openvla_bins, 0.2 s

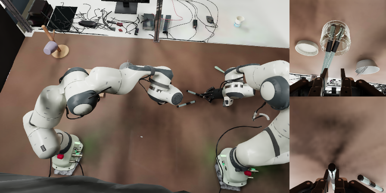R 437 -6 1277, -60 10 80, -39 83 -40, 13. L 84 -97 1180, -23 -30 92, -95 29 -14, 28. Camera 1168, 1 -43 -90

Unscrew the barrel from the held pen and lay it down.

118 122 112 129 126 125 1 126 133 120 113 122 103 93
